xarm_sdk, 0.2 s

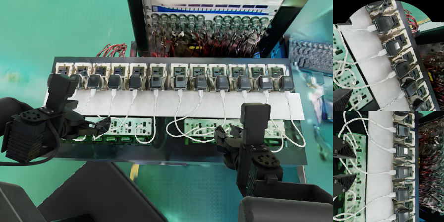R 465 -145 132, 41 44 -80, 73 -68 0, 31. L 233 168 100, 55 20 -81, 35 -94 0, 108. Camera 229 -148 724, 24 26 -94, 73 -68 0
right.set_servo_cartesian([465.1, -145.4, 131.9, -179.7, -37.1, 46.8])
right.set_gripper_position(244)
left.set_servo_cartesian([233.1, 167.8, 100.3, 180.0, -36.2, 20.2])
left.set_gripper_position(850)

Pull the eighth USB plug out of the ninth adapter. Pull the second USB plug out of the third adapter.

right.set_servo_cartesian([469.7, -142.7, 129.8, -179.7, -37.1, 46.7])
right.set_gripper_position(238)
left.set_servo_cartesian([233.8, 171.0, 99.6, 180.0, -36.3, 21.5])
left.set_gripper_position(535)
